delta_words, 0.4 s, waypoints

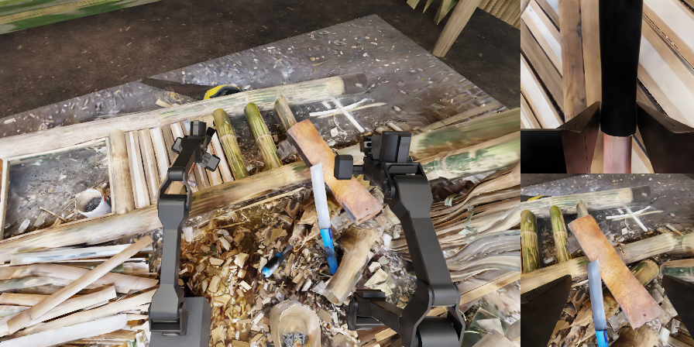R 289 621 462, 1 64 77, 100 -1 0, 86. L -258 937 711, -24 85 47, 87 40 -28, 28. Camera 1100, 1 83 56, 100 -1 0

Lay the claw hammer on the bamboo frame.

R right 0 L down 8 away 1 tipaway 0 close 28
